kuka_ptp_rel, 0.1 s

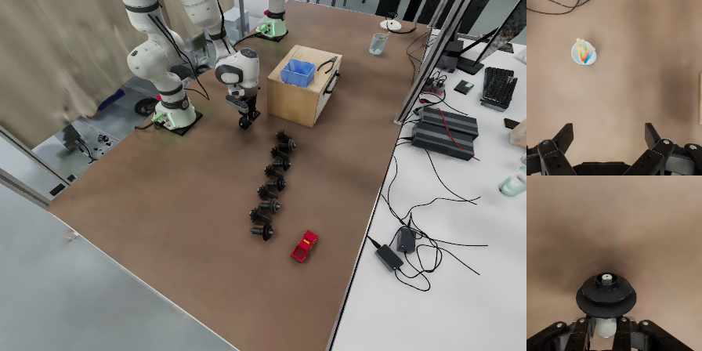R joints -1 7 22 -162 -12 163 130, 312 -387 23, -8 -6 -100, -99 13 7, 27. L joints -1 -1 1 -96 -1 96 1, 559 521 460, 3 -4 -100, -2 -100 4, 88. Camera 845 -1142 858, -29 49 -82, 87 49 -2

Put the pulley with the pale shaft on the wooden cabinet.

R: PTP_REL {A1 -0.46, A2 -2.03, A3 1.21, A4 -0.35, A5 2.66, A6 -1.43, A7 -1.95}
R: GRIP(0.3)
